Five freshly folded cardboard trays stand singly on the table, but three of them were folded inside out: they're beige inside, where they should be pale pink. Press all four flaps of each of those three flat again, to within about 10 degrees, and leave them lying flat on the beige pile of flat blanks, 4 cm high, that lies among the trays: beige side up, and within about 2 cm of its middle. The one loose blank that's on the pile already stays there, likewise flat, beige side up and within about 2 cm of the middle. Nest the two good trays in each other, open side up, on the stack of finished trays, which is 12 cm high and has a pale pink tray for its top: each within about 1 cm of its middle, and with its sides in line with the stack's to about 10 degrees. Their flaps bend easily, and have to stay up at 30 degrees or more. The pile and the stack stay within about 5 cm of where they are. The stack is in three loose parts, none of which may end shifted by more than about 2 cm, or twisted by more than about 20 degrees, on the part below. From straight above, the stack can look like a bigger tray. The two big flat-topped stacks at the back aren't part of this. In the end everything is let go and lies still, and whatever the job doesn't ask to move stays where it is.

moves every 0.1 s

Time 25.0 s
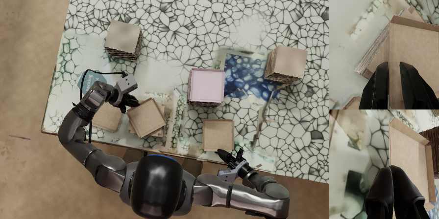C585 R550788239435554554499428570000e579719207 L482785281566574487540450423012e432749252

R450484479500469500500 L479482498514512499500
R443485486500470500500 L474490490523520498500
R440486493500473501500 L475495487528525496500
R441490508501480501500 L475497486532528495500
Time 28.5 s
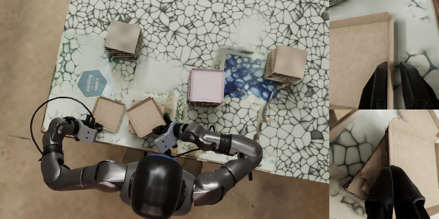C585 R494787256425566502458450576000e571753239 L448801259568573501470529409013e423752221

hold
hold
hold
hold
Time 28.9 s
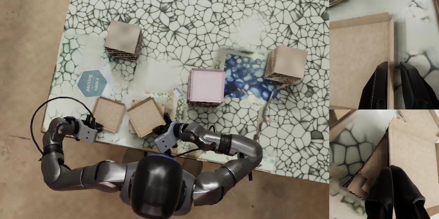C585 R494788257425566502458451576000e571753239 L448801259568573501470529409013e423752221

hold
hold
R502493497500500500514 L500502499500499500487
R504485494500500500514 L500504499500499500487
R515477486497503503510 L500503499
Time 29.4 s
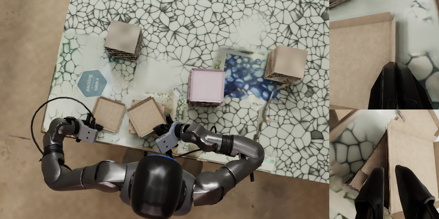C585 R496785256426567503459452577013e573750236 L448801259569572502471531409002e423752221

R527474481494506506500 L500502499
R538478483488513511500 L499491499502500499500
R540481487485517517500 L499481499505500498500
R534485500482521520500 L500463501511500497499
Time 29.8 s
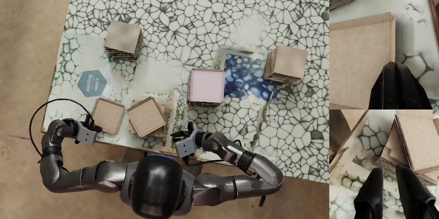C585 R512781251421561507480464591014e582739220 L447799258569573504471532410001e422750218

R527486514482523521500 L502450506517500495499
R520488524481525521500 L504446508518501494500
R521492528479527520500 L504447510518501494500
R518495526481525517500 L503465509513501495500
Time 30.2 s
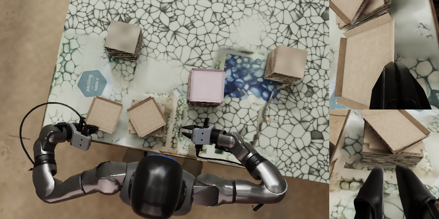C585 R520778258413544520515486598014e582734215 L448783259572567516473548417000e421742213

R517497523482522515500 L502481506508501497500
R510498514489513509500 L501493503503500499500
R505499507494507505500e500505497 L500496501
R501501502498502501500e500505497 L500497501
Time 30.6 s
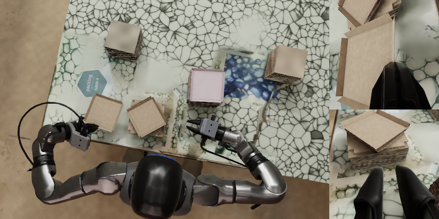C585 R523778262412538528531501595014e582735215 L448780259573566518473552419000e421741212

R501499502 L500498501
R501497503 L500498501
hold
hold
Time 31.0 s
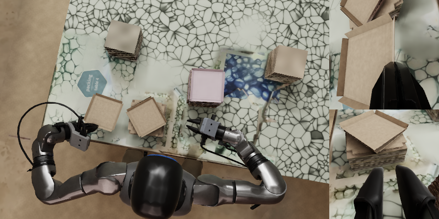C585 R523777263412538529531500595014e582736214 L448780260573566519474552419000e421741212

hold
hold
hold
hold
L502493511502506498500
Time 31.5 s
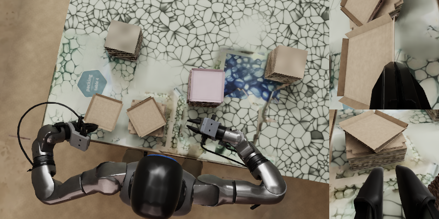C585 R523777263412538529531500595014e582736214 L448780260573565518473553419000e421741214

L503485521503512497500
L519488518505522495500
L535496507506529493500
L548506494507534492500
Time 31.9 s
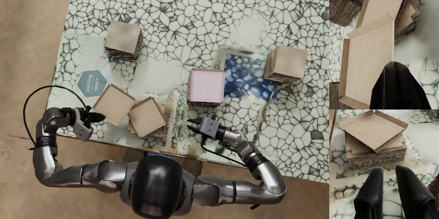C585 R523777263412538529531500595014e582736214 L457775267581559502456563436000e421743227

L552512486505535494500
L550516482504534496500
L547516483504533497500
L527512487502521499500
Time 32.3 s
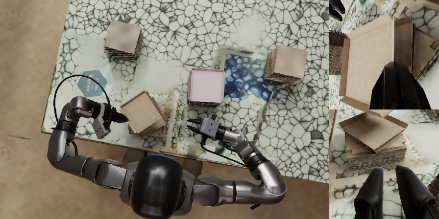C585 R523777263412538529531500595014e582736214 L475777264582552475442572462000e425752238

L510509491500510501500e504502509
L500505495499502503500e499495502
L500502499
hold
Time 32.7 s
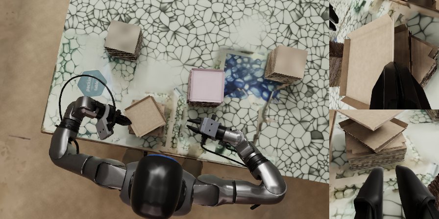C585 R523777263412538529531500595014e582736214 L476779262580553470439571464000e426752239

hold
hold
hold
hold
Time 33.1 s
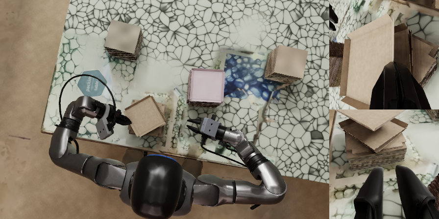C585 R523777263412538529531500595014e582736214 L477779262579554470439571465000e426752240

hold
L501507499496499506500
L502515497491498513500
L502519497488498518500
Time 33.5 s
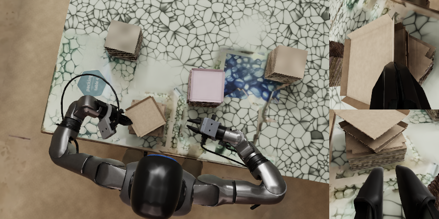C585 R523777263412538529531500595014e582736214 L477782262574559468433563460000e426752240

L501519497488498520500
L500512498492499513500e500491508
L499506498495499507500e499493505
L499503498498500502500
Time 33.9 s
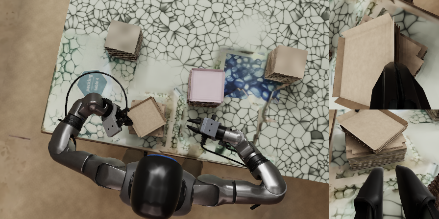C585 R523777263412538529531500595014e582736214 L477785261566566464425549455000e426749243

L501502498
hold
hold
hold
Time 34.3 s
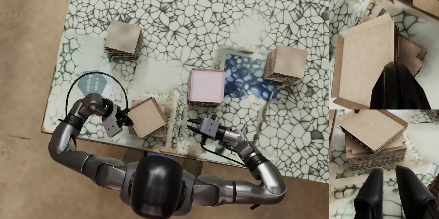C585 R523777263412538529532500595014e582736214 L477785261566566463426549455000e426750243

hold
hold
hold
R489501496500500500517 L497493498500500500514
R479501492500500500517 L494486497500500500514
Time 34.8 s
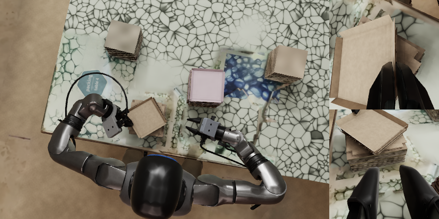C585 R521777263412538529532501595025e582737215 L476785260565566463425548455008e426749242

R463502487500499500509 L508479495498498499509
R454503484 L523477493496496498500
R450505492 L524484500486488498500
R451508499 L517492509478481498500
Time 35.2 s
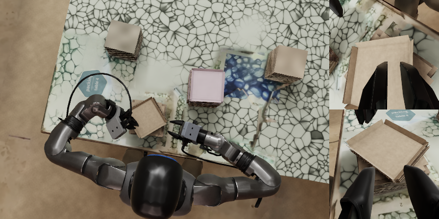C585 R505776260411535529531501595030e580745220 L482779259569562462430544445013e425745242

R463511513499500497500 L507498516472476497500
R476515521498500496500 L499500519470474498500
R490513518498501497500 L495500521470474498500
R497508508e494509505 L494500521470475498500
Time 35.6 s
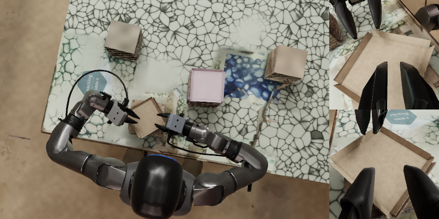C585 R497780266412538529532501595030e575755230 L482779265581548466452521415013e426747243

R500503500 L493499519474477498500
L493499517477480498500
R498498500 L495499511486487498500
R498499500 L497499507494494499500
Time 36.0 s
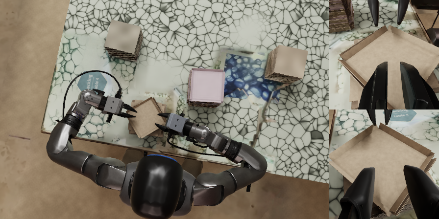C585 R497780266412538529532502595030e575756229 L481779270588539473471499404013e426747243

R498499500 L499499503
R499499499 L500499502
R499499499 L500498502
L500498502
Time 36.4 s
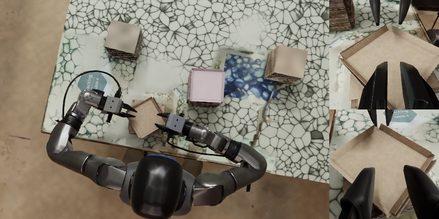C585 R497780266412538529532501595030e575756229 L481779270588538473471499404013e426747243

L500498502
hold
hold
hold
hold
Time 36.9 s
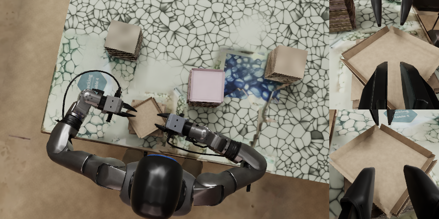C585 R496780266412538529531501595030e574756229 L481779270589538473472499404013e426748242

R499511500 L499510499500496500517
R497522499 L499520498500492500517
R501524499 L496521499501493500509
R506519499 L494516500
